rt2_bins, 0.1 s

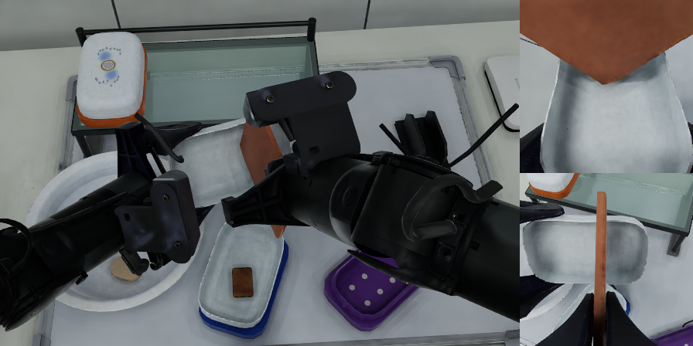R 289 -20 254, 60 29 -75, 33 -94 -10, 6. L 340 63 193, 68 -62 -39, -58 -13 -81, 77. Camera 2 7 729, 52 -2 -85, -5 -100 -1

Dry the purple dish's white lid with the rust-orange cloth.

0 128 127 128 127 128 128 255 128 128 128 128 128 128 88
